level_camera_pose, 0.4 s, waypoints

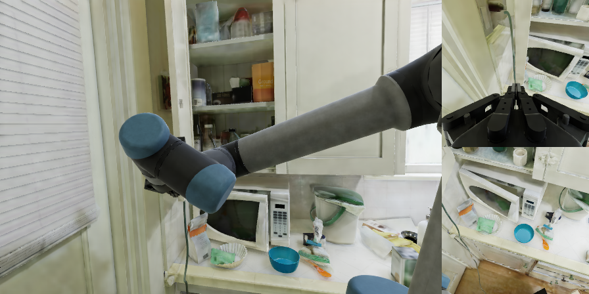R -132 172 571, -3 58 82, 100 0 4, 1. Camera 554, 0 9 100, 100 3 0
R467543393497558582600500504001

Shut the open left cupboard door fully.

R460543394515557581598500482000
